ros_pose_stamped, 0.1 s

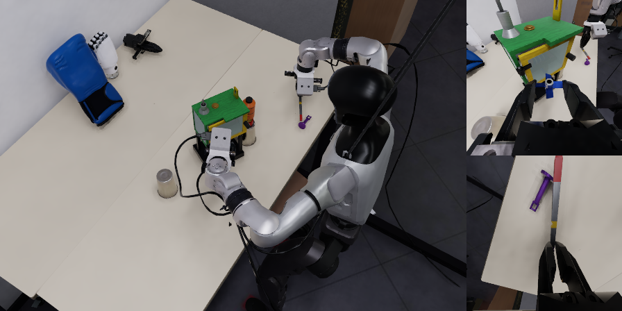R 258 -273 58, -4 8 -100, 88 47 0, 8. L 318 108 187, 39 -81 -44, -91 -42 -3, 42. Camera -96 729 1237, 29 -48 -83, -85 -52 0
right_pose: {position: {x: 0.2576, y: -0.2729, z: 0.0581}, orientation: {x: -0.514, y: -0.857, z: -0.025, w: 0.038}}
right_gripper: {position: 0.0077}
left_pose: {position: {x: 0.3175, y: 0.1081, z: 0.1869}, orientation: {x: 0.711, y: -0.463, z: 0.453, w: 0.274}}
left_gripper: {position: 0.0418}

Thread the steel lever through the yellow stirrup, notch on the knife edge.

right_pose: {position: {x: 0.2587, y: -0.2714, z: 0.0573}, orientation: {x: -0.662, y: -0.748, z: -0.032, w: 0.034}}
right_gripper: {position: 0.0000}
left_pose: {position: {x: 0.3275, y: 0.1106, z: 0.2452}, orientation: {x: 0.734, y: -0.434, z: 0.454, w: 0.260}}
left_gripper: {position: 0.0000}
